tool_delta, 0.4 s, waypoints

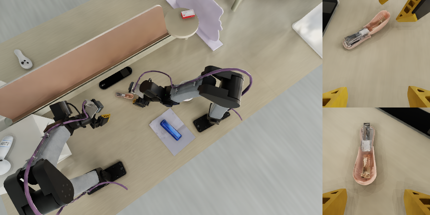R -128 763 265, -73 64 24, 29 -2 96, 57. L -281 729 173, 59 62 52, 67 -3 -74, 58. Camera 800, 1 97 25, 100 -1 0

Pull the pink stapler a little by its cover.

R534492500508514497499 L508506523485509513497
